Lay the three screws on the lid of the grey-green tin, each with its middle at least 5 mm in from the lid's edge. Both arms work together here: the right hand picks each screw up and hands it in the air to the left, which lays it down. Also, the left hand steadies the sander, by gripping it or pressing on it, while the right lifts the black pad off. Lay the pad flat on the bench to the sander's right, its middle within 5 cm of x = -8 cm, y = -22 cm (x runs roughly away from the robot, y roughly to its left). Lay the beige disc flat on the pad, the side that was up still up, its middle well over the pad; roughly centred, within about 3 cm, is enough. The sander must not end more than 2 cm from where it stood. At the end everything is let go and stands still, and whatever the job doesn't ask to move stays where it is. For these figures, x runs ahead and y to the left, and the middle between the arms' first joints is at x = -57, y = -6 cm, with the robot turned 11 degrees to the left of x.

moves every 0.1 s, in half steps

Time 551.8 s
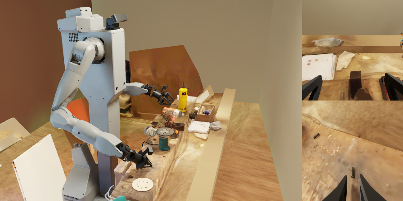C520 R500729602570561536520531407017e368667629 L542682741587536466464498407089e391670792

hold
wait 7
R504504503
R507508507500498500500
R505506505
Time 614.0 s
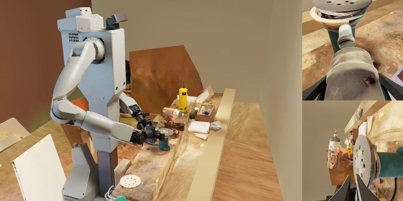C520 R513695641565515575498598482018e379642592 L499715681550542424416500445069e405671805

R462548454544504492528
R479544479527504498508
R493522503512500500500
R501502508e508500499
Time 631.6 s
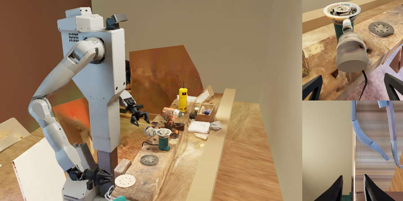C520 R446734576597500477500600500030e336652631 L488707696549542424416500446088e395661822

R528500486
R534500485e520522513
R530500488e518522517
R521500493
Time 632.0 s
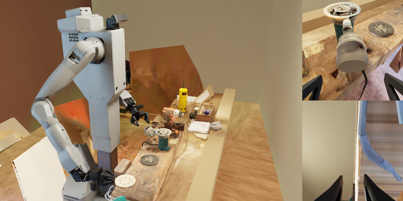C520 R452732572597498477501600498030e340655631 L488707696549542424416500446088e395661822

R516508502
R512506500
R506504501502500502471
R502502502502500500471
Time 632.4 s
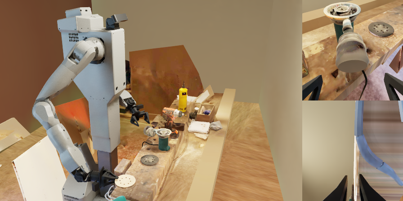C520 R454733572597499477500600499009e341656631 L488707696549542424416500446088e395661822

R500502502502500500484e500506514
Re500506514
R497504504
R497504504
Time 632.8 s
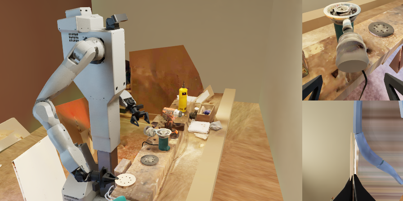C520 R454733573597499477500600499002e341656633 L488707696549542424416500446088e395661822

hold
hold
hold
R500486500
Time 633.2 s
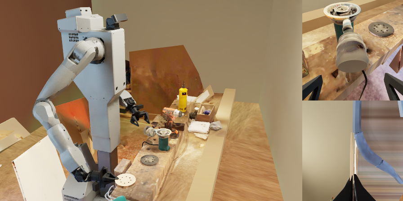C520 R454733573597500477500600500002e341656633 L488707696549542424416500446088e395661822

R500474500
R503446507501500504499
R504432515503500510499
R518428541505502523499e435464533
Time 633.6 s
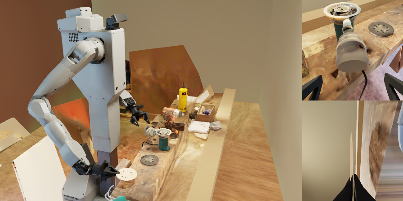C520 R456723574597507476494600502002e334652634 L488707696549542424416500446088e395661822

R533444565507506535499e442476552
R552464602508506527499
R564484630509502520499
R571500625505502509499e514538571
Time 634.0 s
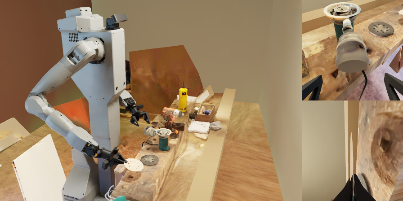C520 R465718590593526474475597507002e328649641 L488707696549542424416500446088e395661822

R577494616e529552579
R583498615
R584500621
R568508592
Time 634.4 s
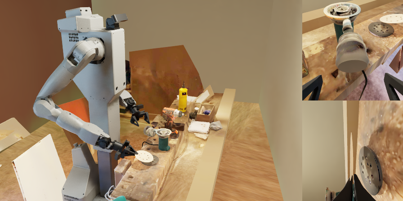C520 R479719615593527474475596507002e334658655 L488707696549542424416500446088e395661822

R556518564
R537528538e537530540
R521532521e529524534
R509522507
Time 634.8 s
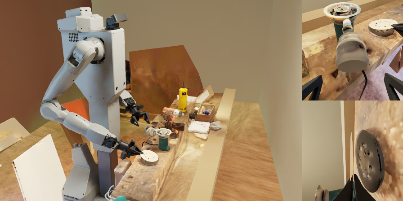C520 R487725625593526473475597507002e341664662 L488707696549542424416500446088e395661822

R504512503
R502508500503500510523
R500510500507500523523
R500506498509500534517
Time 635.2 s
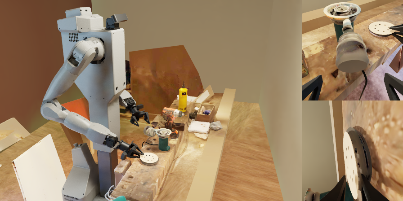C520 R487729626589539474463592511022e341665662 L488707696549542424416500446088e395661822

R503500496509498536500
R490496501505498521500
R478492501
R471496506
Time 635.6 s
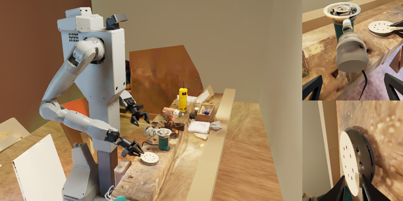C520 R486727626584549476453587514023e340663660 L488707696549542424416500446088e395661822

R467506507e476486515
R464488509e467480518
R458470510
R462468513
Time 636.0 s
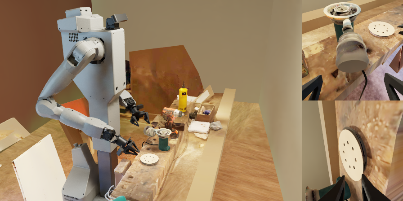C520 R479724627583550476453587514023e334660662 L488707696549542424416500446088e395661822

R468476512
R483488504
R494494499
R499498494
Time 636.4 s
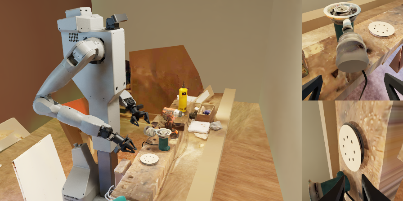C520 R475722629583550477452587515023e330657663 L488707696549542424416500446088e395661822

R501498496
hold
hold
hold
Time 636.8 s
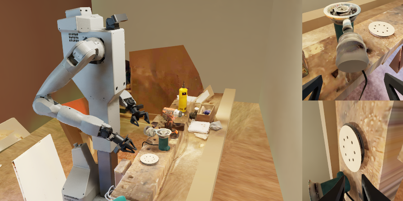C520 R475722629583550477452587515023e330657663 L488707696549542424416500446089e395661822

hold
hold
hold
hold
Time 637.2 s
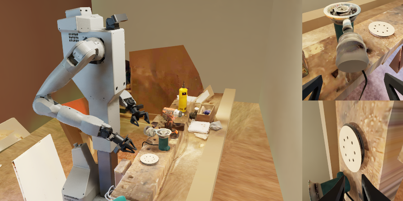C520 R475722629583550477452587514023e330657663 L488707696549542424416500446089e395661822

hold
hold
hold
hold
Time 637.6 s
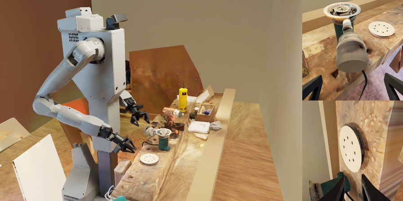C520 R475722629583550477452587514023e330657663 L488707696549542424416500446089e395661822

done
